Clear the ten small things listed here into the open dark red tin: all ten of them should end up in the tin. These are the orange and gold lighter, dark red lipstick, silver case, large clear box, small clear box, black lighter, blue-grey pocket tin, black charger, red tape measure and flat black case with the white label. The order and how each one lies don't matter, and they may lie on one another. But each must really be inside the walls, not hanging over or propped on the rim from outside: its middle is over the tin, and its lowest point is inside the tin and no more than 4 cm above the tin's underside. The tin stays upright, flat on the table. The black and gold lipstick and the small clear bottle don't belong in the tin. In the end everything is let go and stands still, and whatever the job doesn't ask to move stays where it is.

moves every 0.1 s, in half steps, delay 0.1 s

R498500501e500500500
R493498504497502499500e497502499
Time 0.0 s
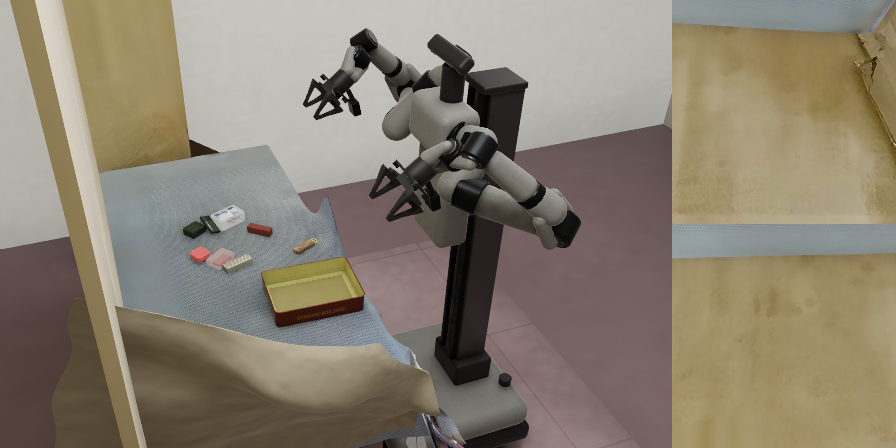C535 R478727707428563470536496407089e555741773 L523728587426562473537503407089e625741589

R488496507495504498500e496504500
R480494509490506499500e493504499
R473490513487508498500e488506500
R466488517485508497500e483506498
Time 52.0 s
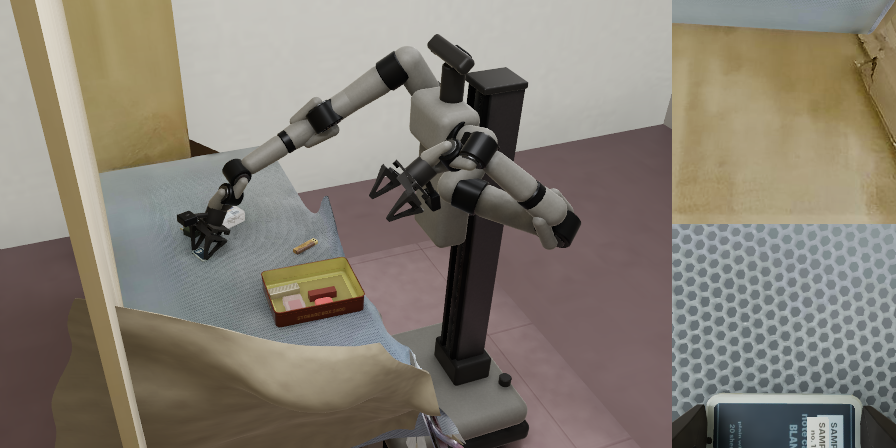C535 R403814658462585465432500574057e490725697 L523728587426562473537503407089e625741589

R501498506
R504492507
R502480508
R497470506
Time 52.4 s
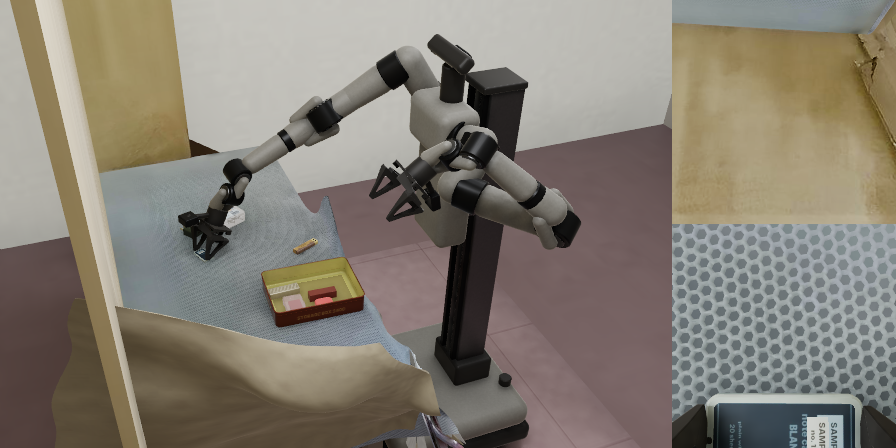C535 R405814657464586464432501573057e490724698 L523728587426562473537503407089e625741589

R492450511
R491436509
R491430509
R494430510
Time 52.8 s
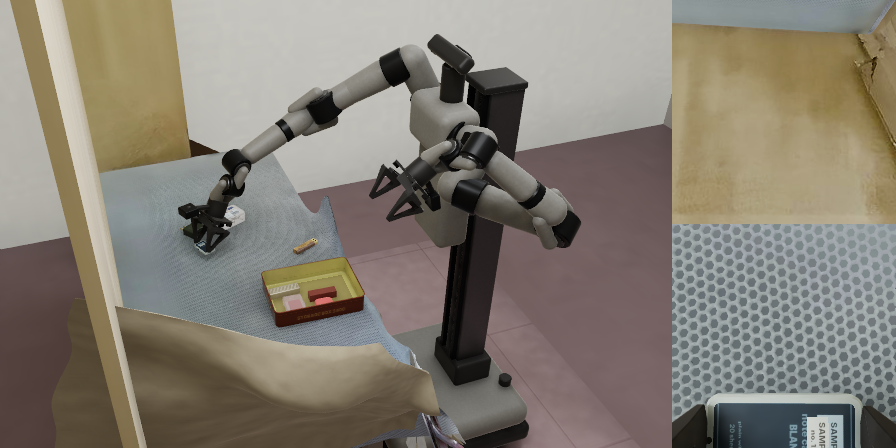C535 R405803656463586464432501573057e489719704 L523728587426562473537503407089e625741589

R510438501
R519446494
R511470499
R498488508
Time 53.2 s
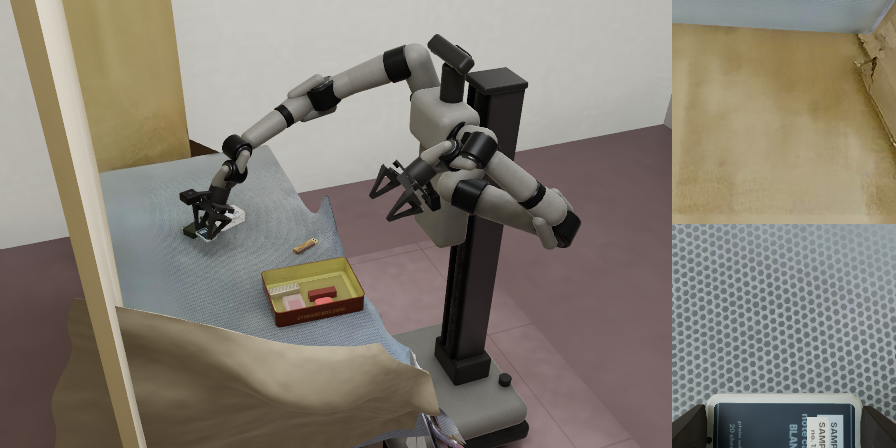C535 R408793654463586464432501573057e489714710 L523728587426562473537503407089e625741589

R496500514
R497500511
R497502511
R498502508
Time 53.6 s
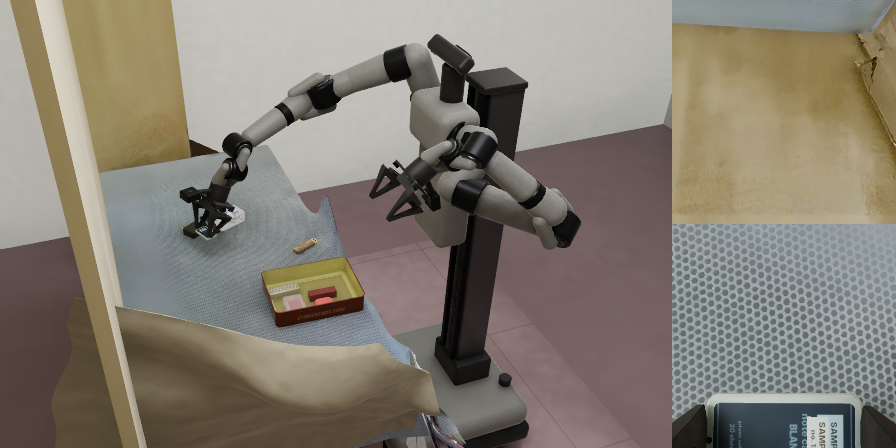C535 R408793655463586464432501573057e489714711 L523728587426562473537503407089e625741589

R498502508
R498502508
R498500508
R498500505
R497500506
R498500505
R498500505
R498500505
R498500505
R498500505
R497500506
R518500488503490501490
R538498470501478502490
R550494454500472500490
R548488450498472501490
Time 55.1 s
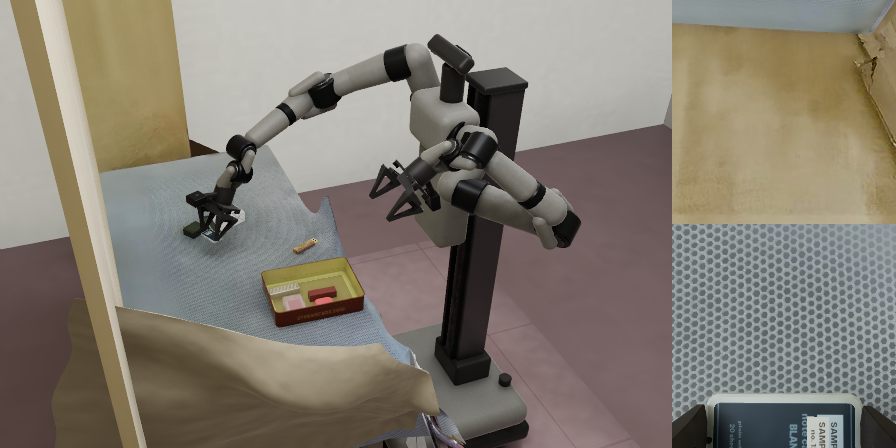C535 R415795650468587462424501565057e490713712 L523728587426562473537503407089e625741589

R545486452499470503490
R547490453499468503490
R546492456499470503490
R547492453499470503490
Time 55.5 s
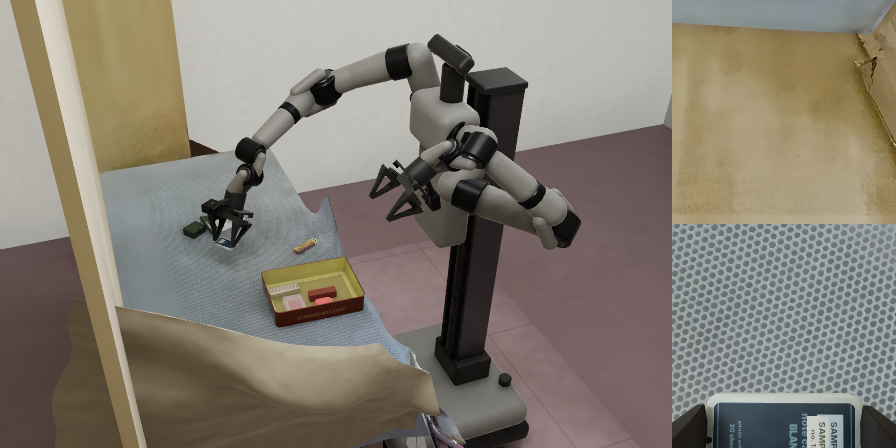C535 R426793640477586455412501547057e490711713 L523728587426562473537503407089e625741589

R547492453499470503490
R550492450500468504490
R551494447499468503490
R555494442499468503490
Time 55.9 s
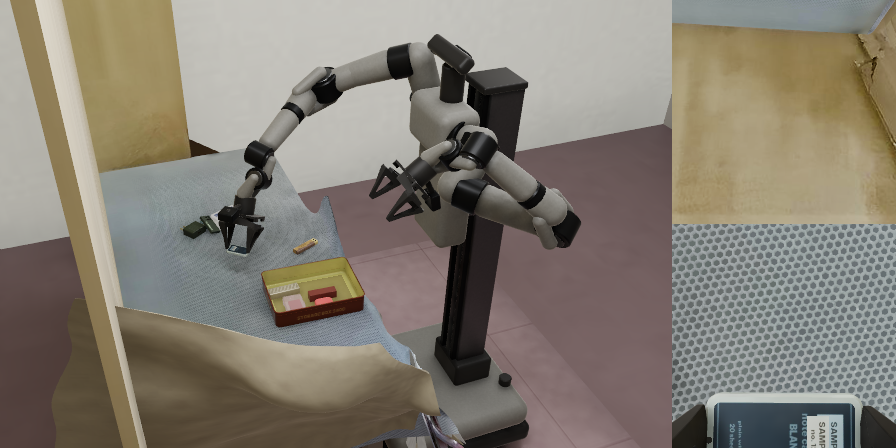C535 R436793631486586451404500528057e490710712 L523728587426562473537503407089e625741589

R555494442499468503490
R554494445499466503490
R554494445499468503490
R554494445499468503490
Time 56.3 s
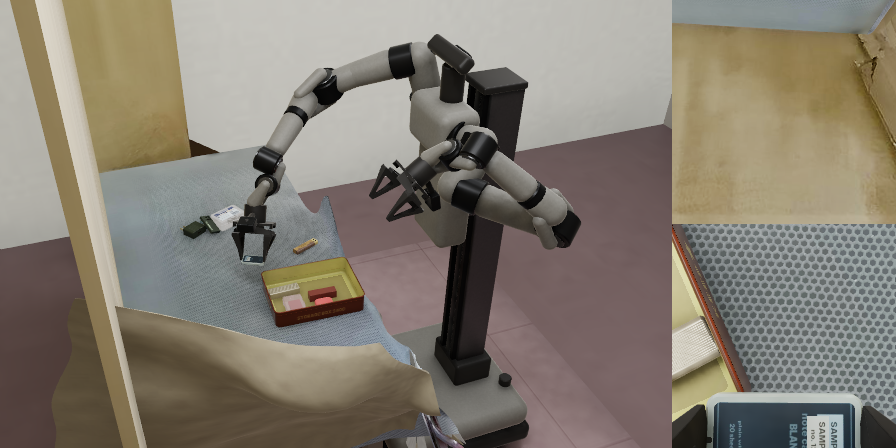C535 R447793621496586450400500507057e491709708 L523728587426562473537503407089e625741589

R556494444498466501490
R557494446500466500490
R555498447501468502490
R554502445499468503490
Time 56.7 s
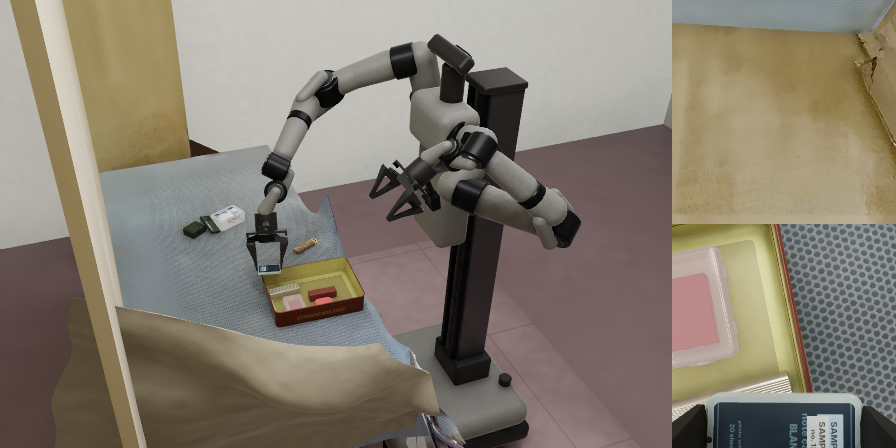C535 R459793611508586450401500484057e491709702 L523728587426562473537503407089e625741589

R550512450499476503490
R547520453499484503490
R541536459500492500490
R538550465
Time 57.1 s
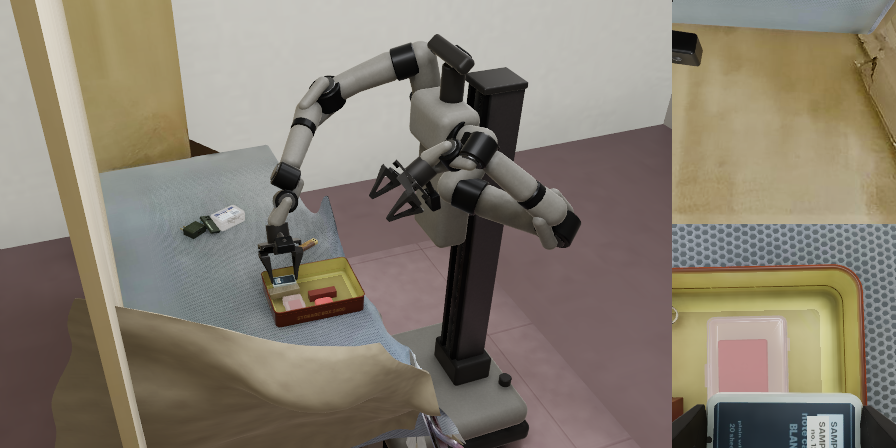C535 R468795601514586451404499472057e492711696 L523728587426562473537503407089e625741589

R523558480
R513554490
R501542497
R497534499
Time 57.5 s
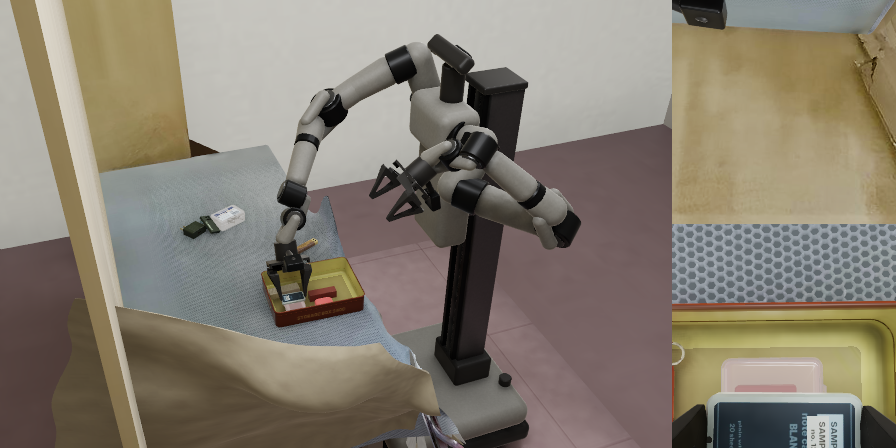C535 R472806599514586451404500472057e493717691 L523728587426562473537503407089e625741589

R498518497499498503514
R503508496499498503513
R501502497499498503512
hold
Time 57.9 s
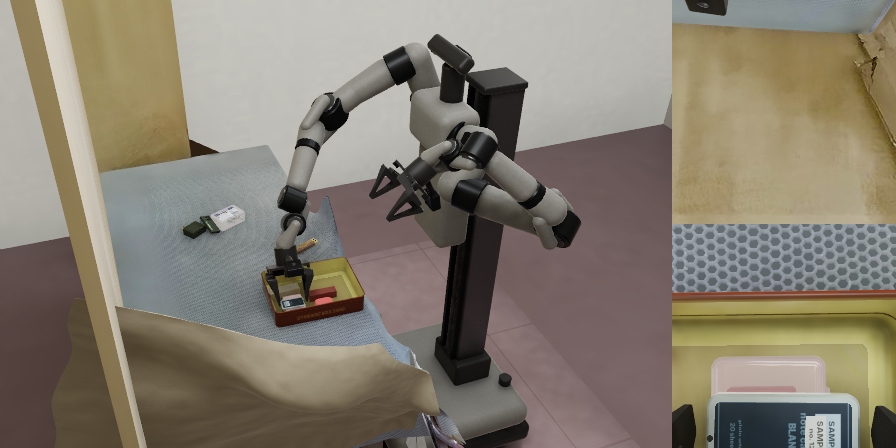C535 R471808598514586451404499472068e493719691 L523728587426562473537503407089e625741589

hold
hold
hold
R498482501
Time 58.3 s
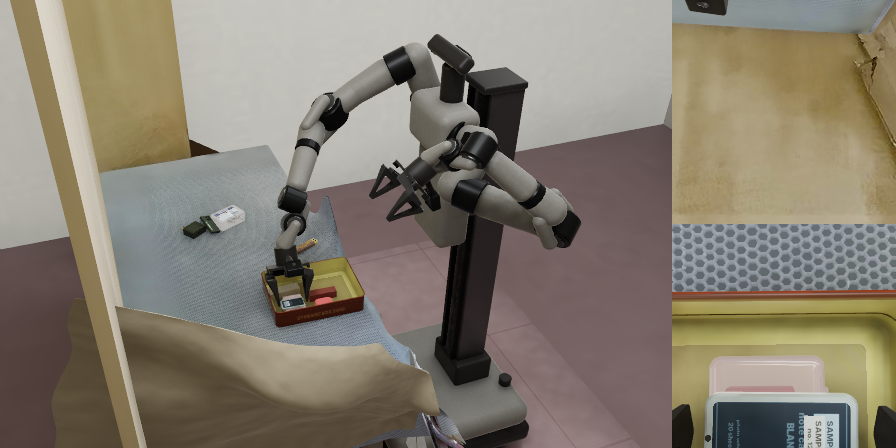C535 R471808598514586451404499471069e493718691 L523728587426562473537503407089e625741589

R499462503
R497444511
R483438523
R478444535502504499519
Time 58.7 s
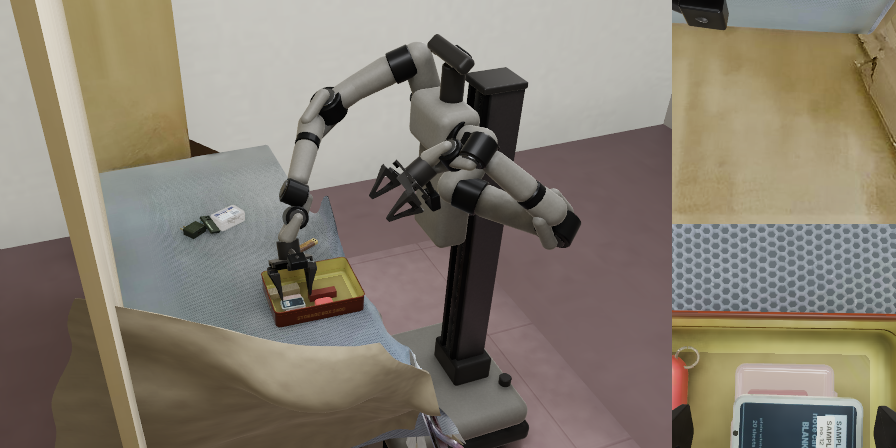C535 R473800599514586451405498469069e492714694 L523728587426562473537503407089e625741589

R481450540502504499519
R488470527502502499510
R492486511
R499496503
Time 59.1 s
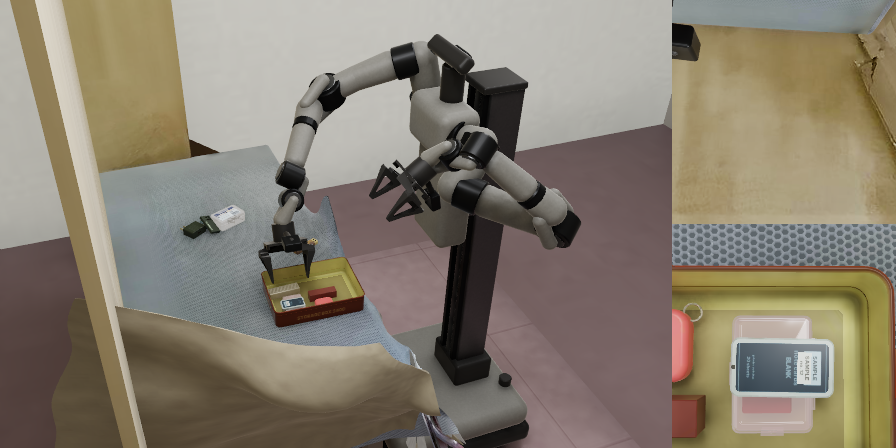C535 R470794605513586451404498471086e492709699 L523728587426562473537503407089e625741589

hold
hold
hold
hold
